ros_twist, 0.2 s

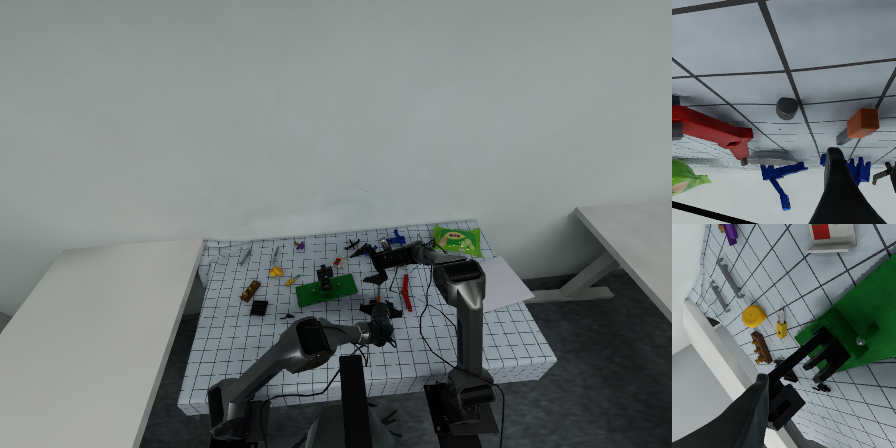R 421 -83 129, 16 79 -59, -56 -43 -71, 100. L 315 -149 46, 72 -16 -68, 22 98 0, 31. Camera -113 7 984, 66 -1 -75, -5 -100 -3

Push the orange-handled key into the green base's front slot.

right_twist: {linear: {x: 0.000, y: 0.000, z: 0.000}, angular: {x: 0.00, y: 0.00, z: 0.00}}
right_gripper: {position: 0.100}
left_twist: {linear: {x: 0.029, y: -0.010, z: -0.030}, angular: {x: 0.00, y: 0.00, z: 0.02}}
left_gripper: {position: 0.030}
